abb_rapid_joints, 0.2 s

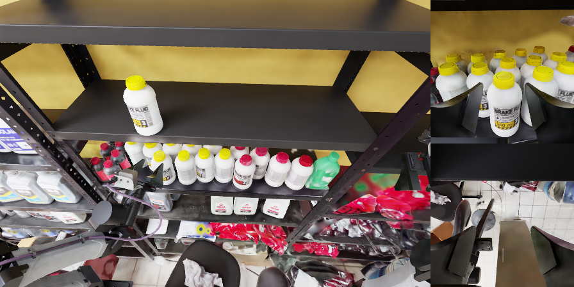R joints -36 98 124 -93 -16 -33, 275 -563 195, 46 1 -89, 1 -100 -1, 87. L joints -35 72 21 73 -23 9, 339 248 165, 92 -18 35, -19 -98 -1, 67. Camera -49 9 703, 68 3 -74, 5 -100 0
T_ROB_R: MoveAbsJ [-36.0,98.3,123.6,-93.0,-16.4,-33.2], vmax, fine, tool0;
T_ROB_R: g_MoveTo 87.0;
T_ROB_L: MoveAbsJ [-35.1,71.8,21.4,72.6,-22.6,9.3], vmax, fine, tool0;
T_ROB_L: g_MoveTo 67.0;

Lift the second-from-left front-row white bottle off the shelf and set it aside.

T_ROB_L: MoveAbsJ [-34.6,73.2,22.5,72.9,-21.6,8.8], vmax, fine, tool0;
T_ROB_L: g_MoveTo 66.3;
